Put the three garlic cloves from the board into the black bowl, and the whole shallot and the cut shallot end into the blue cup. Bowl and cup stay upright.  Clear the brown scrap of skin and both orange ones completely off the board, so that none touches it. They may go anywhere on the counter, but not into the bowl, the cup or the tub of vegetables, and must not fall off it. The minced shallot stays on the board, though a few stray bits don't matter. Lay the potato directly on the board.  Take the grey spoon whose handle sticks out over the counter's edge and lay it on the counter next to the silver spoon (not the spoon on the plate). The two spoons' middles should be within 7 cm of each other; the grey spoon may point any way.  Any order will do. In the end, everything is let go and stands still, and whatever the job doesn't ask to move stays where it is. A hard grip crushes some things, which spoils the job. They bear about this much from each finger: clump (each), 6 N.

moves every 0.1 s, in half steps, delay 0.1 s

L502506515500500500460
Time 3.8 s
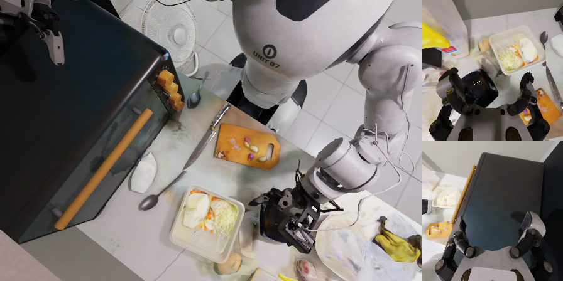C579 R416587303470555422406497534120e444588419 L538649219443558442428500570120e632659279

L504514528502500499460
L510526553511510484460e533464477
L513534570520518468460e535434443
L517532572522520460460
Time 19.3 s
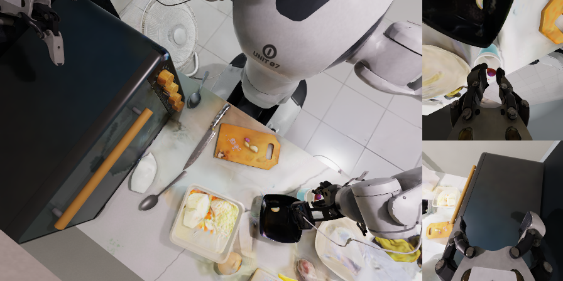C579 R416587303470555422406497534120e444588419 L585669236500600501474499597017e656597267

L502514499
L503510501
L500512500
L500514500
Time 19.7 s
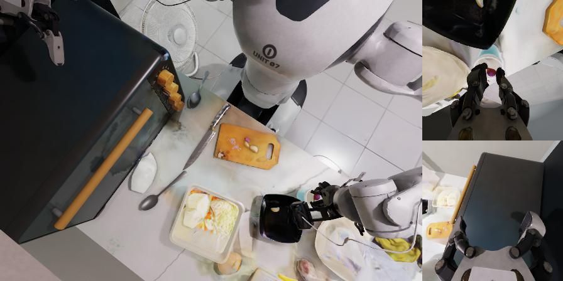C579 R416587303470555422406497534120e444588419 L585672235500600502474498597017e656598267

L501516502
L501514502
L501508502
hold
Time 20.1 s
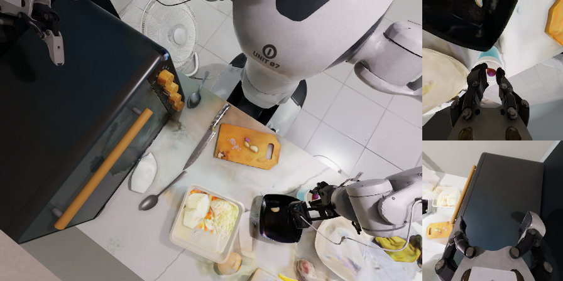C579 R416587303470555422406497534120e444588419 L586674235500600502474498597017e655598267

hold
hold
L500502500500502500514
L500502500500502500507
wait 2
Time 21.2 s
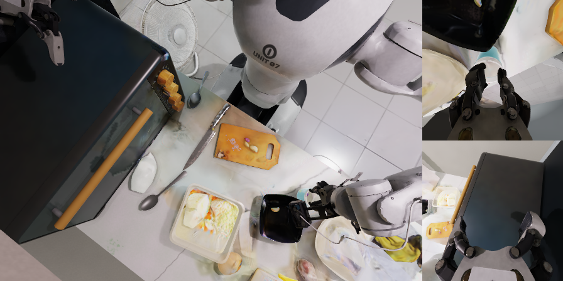C579 R416587303470555422406497534120e444588419 L586674236501600502475498597024e655598266

L482460513498504501500
L468454527498506501500
L436468556498526501500
L416484576498542501500
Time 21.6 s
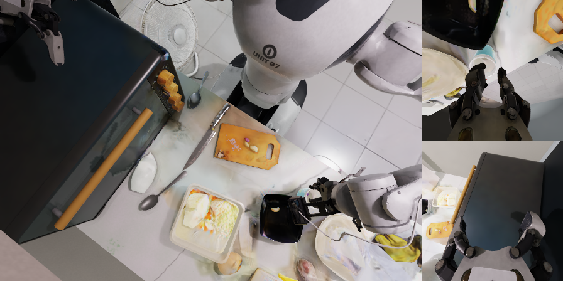C579 R416587303470555422406497534120e444588419 L579667241500600502482498598024e651594264

L407500589500548500500
L410510589500548500500
L412520590499548498500
L412524590501548497500
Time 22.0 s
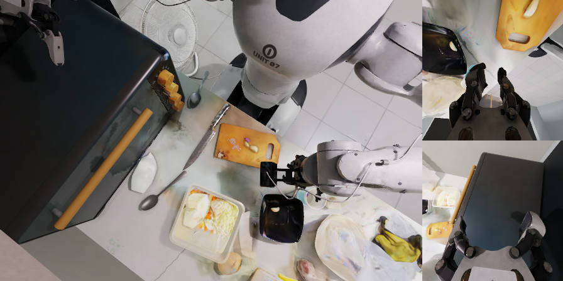C579 R416587303470555422406497534120e444588419 L560668258500600501515499599024e635586255

L420528583502544499500
L426528574500540500500
L442526558499532498500e401486484
L453526546499528498500
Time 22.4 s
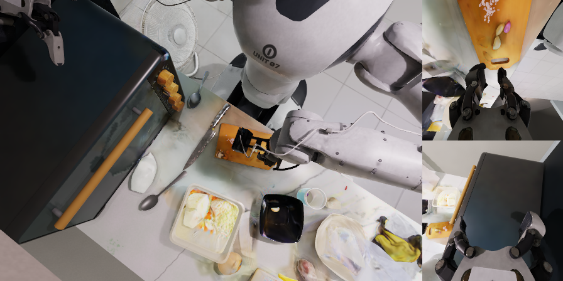C579 R416587303470555422406497534120e444588419 L545674273501600501542499591024e614581248

L470522528500518500500
L483518518500512500500
L493508507
hold
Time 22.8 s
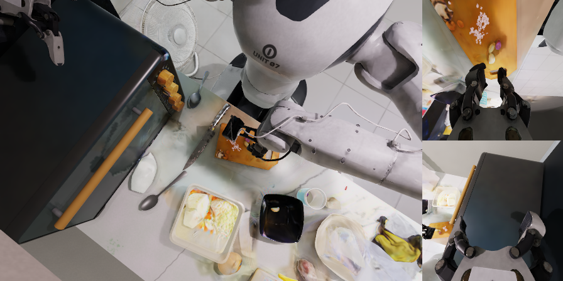C579 R416587303470555422406497534120e444588419 L540677277501600501551499586024e605581247

hold
hold
L503518498500500500509
L506534499500500500509
L510540501502498499506
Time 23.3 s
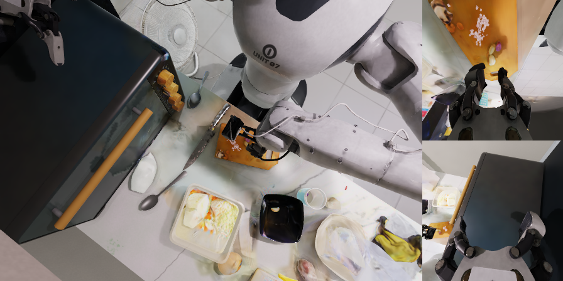C579 R416587303470555422406497534120e444588419 L541680277501600500551499586031e604582247

L507532500
L507526500
L504520500
L504516500
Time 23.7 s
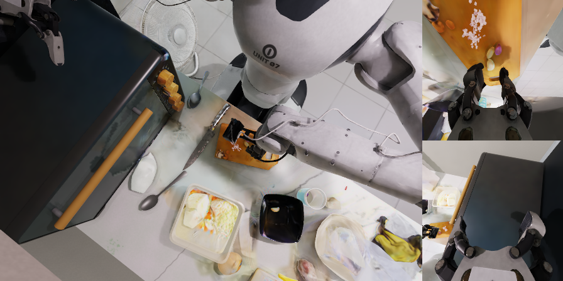C579 R416587303470555422406497534120e444588419 L542686277501600501551499586032e603585246

L502514499
L503514501
L502514499
L502514499
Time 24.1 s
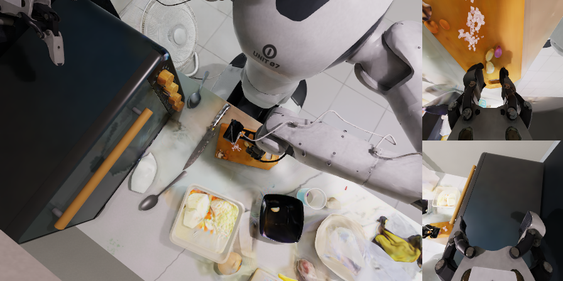C579 R416587303470555422406497534120e444588419 L542688277501600501551499586032e602586246

L500510500
L500504500
hold
hold
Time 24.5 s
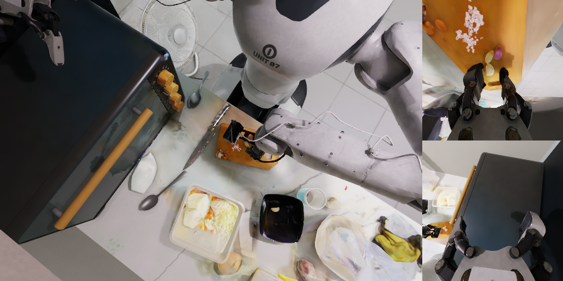C579 R416587303470555422406497534120e444588419 L542689277501600501551498586032e602587246

hold
L500500500500500500469
L500500500500500500469
L500500500500500500481
L500500500500500500486
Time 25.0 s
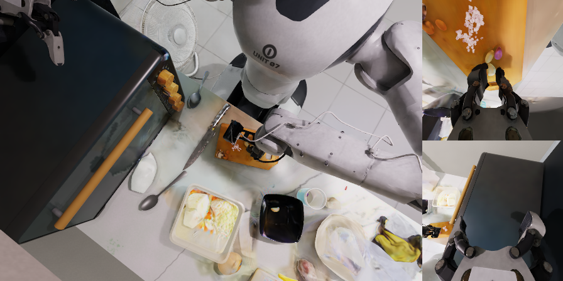C579 R416587303470555422406497534120e444588419 L542689277501600501551498586015e602587246

L500500500500500500486
L500500500500500500486
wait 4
L503486493
L505472485
L515450453
L524438429498504501490
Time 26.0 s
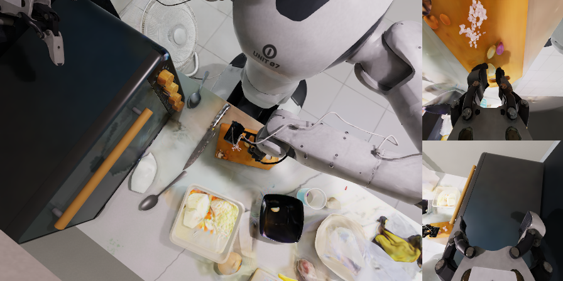C579 R416587303470555422406497534120e444588419 L544685273502600502552497586015e608585247

L528438402
L534442392498502501490
L537452382498502501490
L538462380499502503490
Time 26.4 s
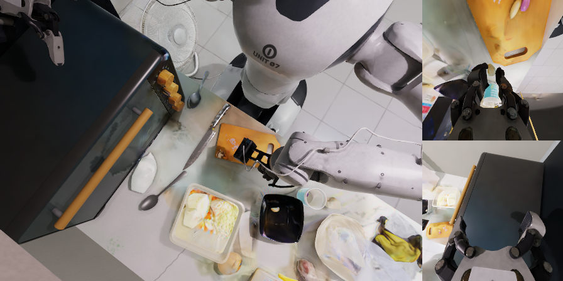C579 R416587303470555422406497534120e444588419 L550673253502600501555498583015e622582250

L540478379
L540490379500500500490
L535514393500502500490
L533534406
